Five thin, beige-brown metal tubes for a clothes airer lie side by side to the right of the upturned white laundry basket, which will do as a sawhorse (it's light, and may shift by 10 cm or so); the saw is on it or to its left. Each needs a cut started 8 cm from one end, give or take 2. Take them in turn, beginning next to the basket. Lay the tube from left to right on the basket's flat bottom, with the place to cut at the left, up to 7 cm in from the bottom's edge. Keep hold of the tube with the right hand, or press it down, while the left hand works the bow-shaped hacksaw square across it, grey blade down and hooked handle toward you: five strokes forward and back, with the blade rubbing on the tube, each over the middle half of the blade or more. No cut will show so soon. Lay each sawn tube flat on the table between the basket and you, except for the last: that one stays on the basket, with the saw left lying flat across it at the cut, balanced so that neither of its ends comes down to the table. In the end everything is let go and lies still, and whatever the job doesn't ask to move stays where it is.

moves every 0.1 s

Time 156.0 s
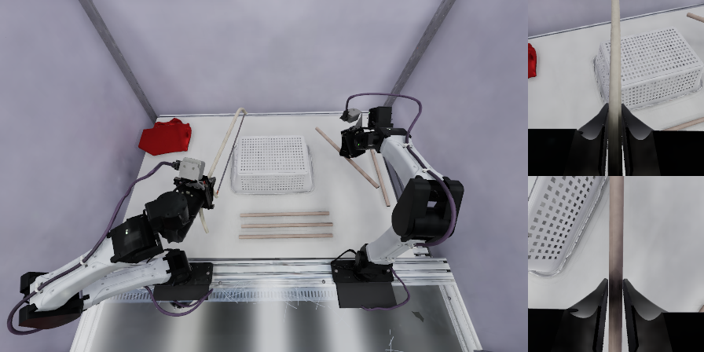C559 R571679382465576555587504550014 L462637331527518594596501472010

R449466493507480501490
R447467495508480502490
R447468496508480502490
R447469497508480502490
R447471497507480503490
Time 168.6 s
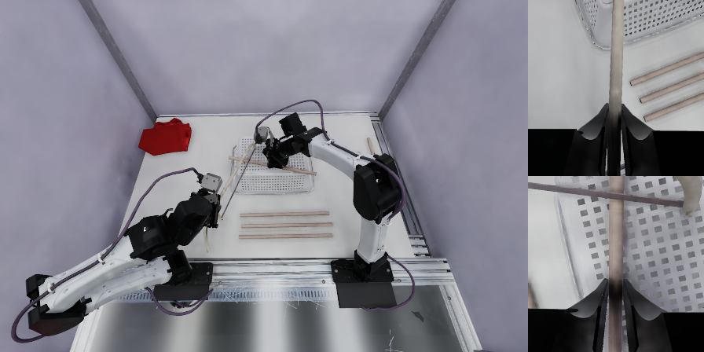C559 R501686374431571516523500597014 L462668324528556578594502465011

L524492537502493498490
L527488543503493497490
L528480546505493494490
L529473547507493491490
L529472549507493491490
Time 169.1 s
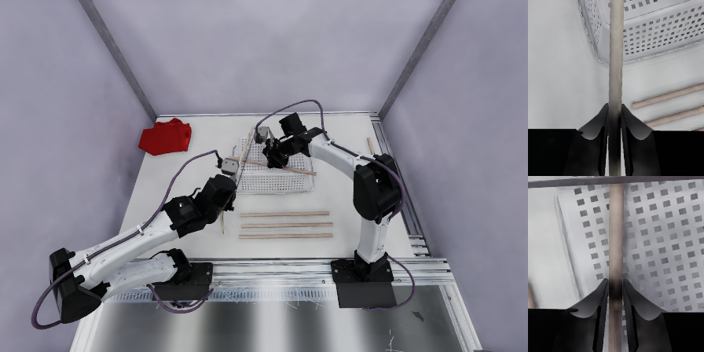C559 R501686374431571516524501597014 L469672338517561578596507474011

L528472550507494491490
L526471552507493491490
L523473553507493492490
L521474554507493493490
L519477553507493493490
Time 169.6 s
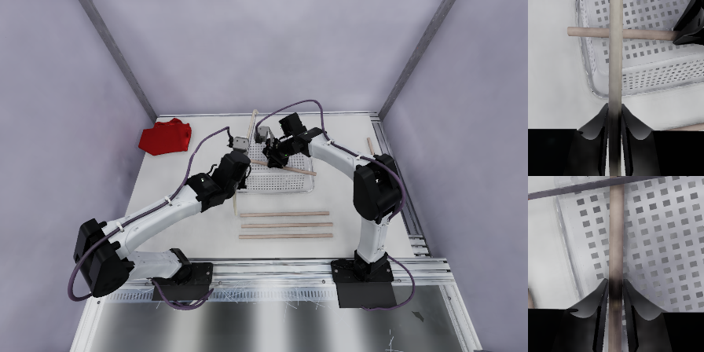C559 R501686374432571518525500597014 L477669355511559580598505482011

L515480550506493494490
R500501498 L512483546505493495490
R500501497 L505488518503497496490
R500501497 L499494491502501496490
R500501497 L493500469500504497490
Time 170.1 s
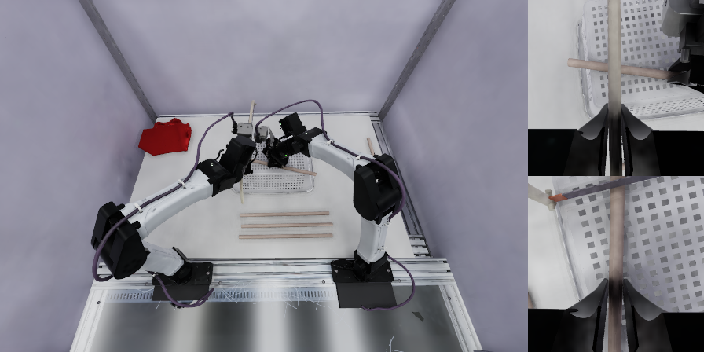C559 R501686375432571518526500597014 L480667365509556583599503487010

R499501497 L489501456500506497491
R499501497 L488501450499507498491
R500501497 L489500450500508498491
R500501497 L488497453500507498491
R500501497 L486496455501507497491
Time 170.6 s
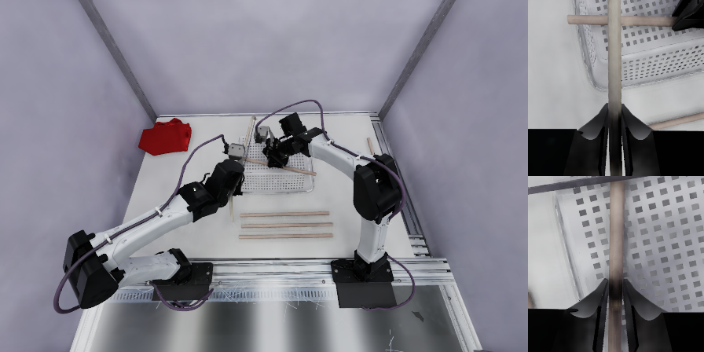C559 R501686375432571518525500597014 L474670347516558580597504477010

R500501497 L484494457502506497491
R500501497 L482492458502506496491
R500501497 L480489459502506496491
R500501497 L480488461503505495491
R500501497 L478486463503505495490
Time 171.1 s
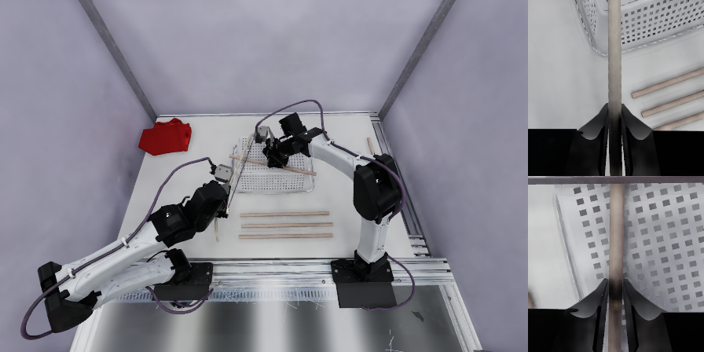C559 R501686375432571518525500597014 L465671330524559577594505467010

R500501497 L477486464503505494490
R500501497 L481486475503502494490
R500501497 L497486499503498494490
R500501498 L514485522504494495490
R500501497 L528484537505491494491
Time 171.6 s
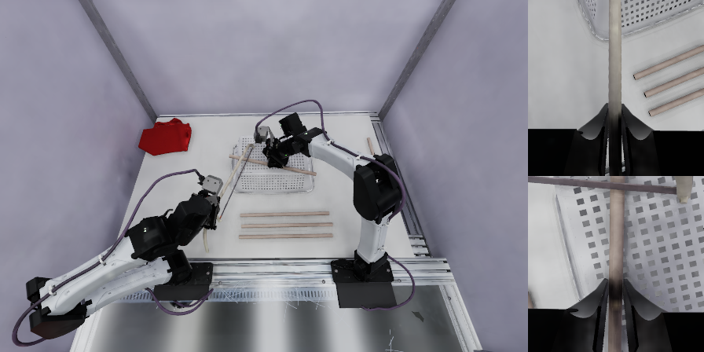C559 R501686375432571518525500597014 L461671324527559576593504463011

R500501498 L531481545505490494490
R500501498 L531475548507490492490
R500501498 L530469550508490490490
R500501498 L528467551509491489490
R500500498 L527468552509491490490
